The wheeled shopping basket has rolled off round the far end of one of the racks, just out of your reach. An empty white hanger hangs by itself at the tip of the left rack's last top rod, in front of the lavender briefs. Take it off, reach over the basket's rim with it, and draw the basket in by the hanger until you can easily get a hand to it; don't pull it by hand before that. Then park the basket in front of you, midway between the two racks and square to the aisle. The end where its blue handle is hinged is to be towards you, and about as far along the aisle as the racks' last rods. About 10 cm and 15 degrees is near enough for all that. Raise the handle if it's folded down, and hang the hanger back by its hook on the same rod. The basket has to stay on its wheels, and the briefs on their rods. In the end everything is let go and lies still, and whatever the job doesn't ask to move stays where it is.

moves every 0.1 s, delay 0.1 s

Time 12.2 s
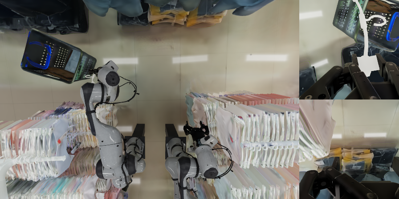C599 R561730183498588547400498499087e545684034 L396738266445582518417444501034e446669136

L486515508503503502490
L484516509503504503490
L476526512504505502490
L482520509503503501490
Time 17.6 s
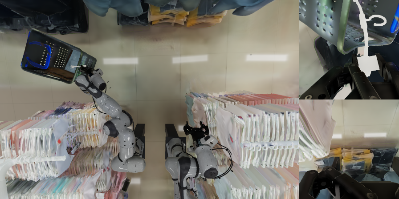C599 R561730183498588547400498499087e545684034 L335815282432553551440420502034e435732174

L516501495
L518501497
L521501501
L522501503500500498490
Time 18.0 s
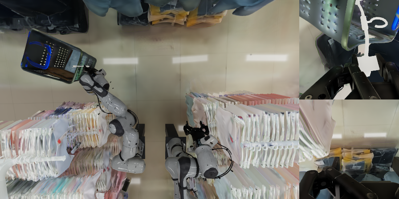C599 R561730183498588547400498499087e545684034 L341815281432552551440420501034e442732175

L526500505500499497490
L529501506499498497490
L533502507499497497490
L536501509500497497490
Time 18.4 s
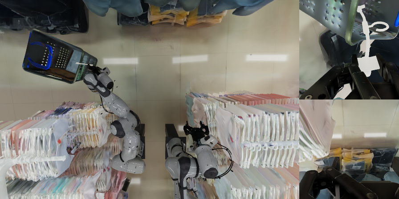C599 R561730183498588547400498499087e545684034 L352814284432554550438421500034e447727174

L524501505
L523501504499498498490
L527501505499497498490
L528499506500498498490
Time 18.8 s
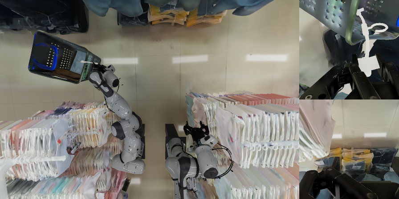C599 R561730183498588547400498499087e545684034 L363814287432555548436423498034e451722173

L531500504500498498490
L531502503500498497490
L529500504499498497490
L530500502
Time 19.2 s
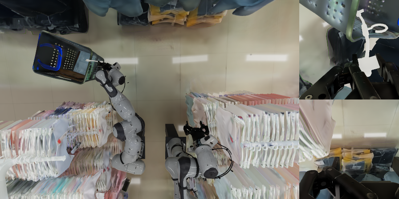C599 R561730183498588547400498499087e545684034 L376812290432557546435424496033e455718172

L531501501500498497490
L529500501500498497490
L531500500
L532500499500500497490
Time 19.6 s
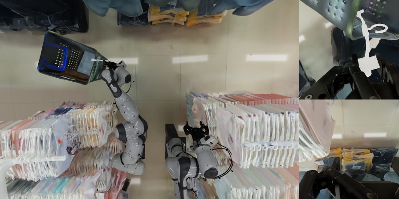C599 R561730183498588547400498499087e545684034 L388811292432559545433426495034e460715171

L528499499
L530499498500499497490
L532500497
L529500497500499498490
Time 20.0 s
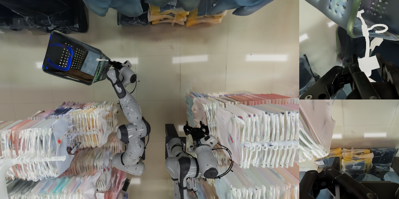C599 R561730183498588547400498499087e545684034 L400810292434560545431428495034e464712169

L531500495500500497490
L532499495500500497490
L527498495
L529499493500500498490
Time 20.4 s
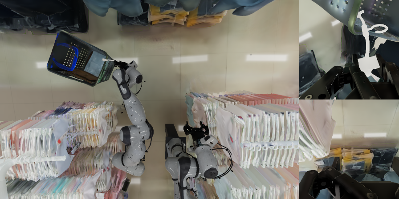C599 R561730183498588547400498499087e545684034 L413810291436562545429430495034e469709166

L531499492500501497490
L528499493500501497490
L530499491500501497490
L530499490500501497490
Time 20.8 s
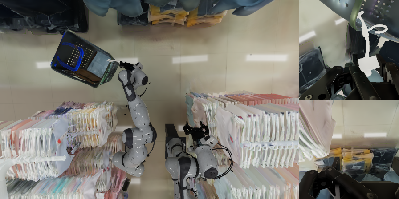C599 R561730183498588547400498499087e545684034 L425809289438564546427432496034e474705163

L527498491
L530498490500502498490
L530499489500503498490
L526498489500502498490
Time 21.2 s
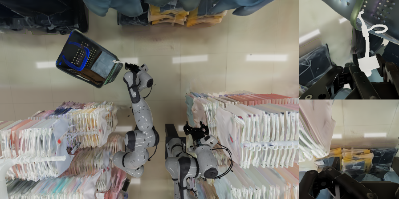C599 R561730183498588547400498499087e545684034 L437808285441566547425434498033e478701160

L527498488500502497490
L529498486500503498490
L525498487500503498490
L528498486501503497490
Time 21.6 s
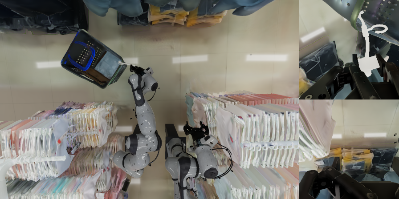C599 R561730183498588547400498499087e545684034 L449807280445567549423436501033e481697155

L528497485501504497490
L524498485500503498490
L526498484500503498490
L527498483500504498490
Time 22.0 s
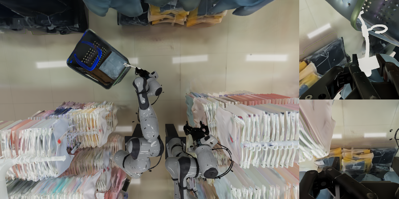C599 R561730183498588547400498499087e545684034 L460806275450569552421439504033e485693150

L523498484500504498490
L525497483500504497490
L525497482500504498490
L522497483500504498490
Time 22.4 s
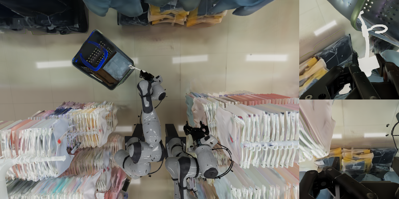C599 R561730183498588547400498499087e545684034 L470805268455570555420441509033e487689145

L524497481500504498490
L525497480500505498490
L521498481500505498490
L522498480500505498490
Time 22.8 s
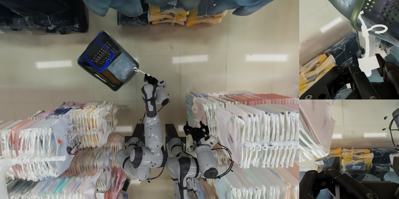C599 R561730183498588547400498499087e545684034 L481805260460572557419443515033e488685139

L523497479500506497490
L520497481500505498490
L522497479500505498490
L523498478500506498490
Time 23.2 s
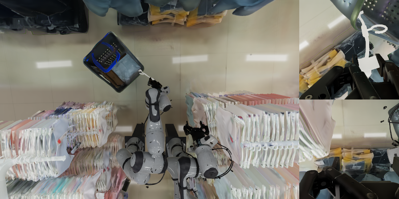C599 R561730183498588547400498499087e545684034 L490804252467573560419446522033e489681134

L519498479500505498490
L521497478500505497490
L522497477500507498490
L518497479500506498490
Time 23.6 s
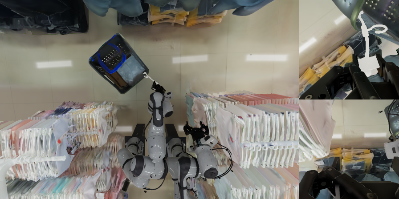C599 R561730183498588547400498499087e545684034 L499803243474574562420448529033e489678128

L519497477500506498490
L518497478499506498490
L517497478500505498490
L511498488500503498490
